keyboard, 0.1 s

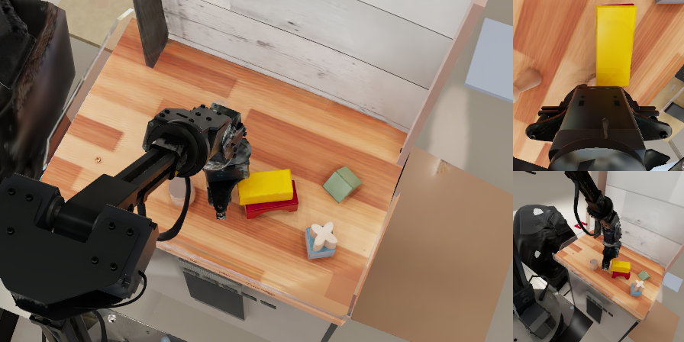R -44 831 287, 1 100 0, 11 0 -99, 28. Camera 867, 0 94 34, 100 0 0

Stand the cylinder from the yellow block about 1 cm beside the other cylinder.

> x11
